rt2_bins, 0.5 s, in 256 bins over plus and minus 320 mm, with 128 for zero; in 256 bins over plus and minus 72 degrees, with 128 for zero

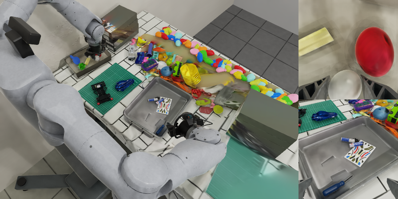R 357 -353 188, 34 72 -60, 91 -43 -1, 78. L 432 303 35, 0 19 -98, 100 7 1, 32. Camera -79 -604 1050, 41 39 -82, 69 -73 0

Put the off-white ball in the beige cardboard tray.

0 128 128 128 128 128 128 0 128 128 126 128 128 128 255
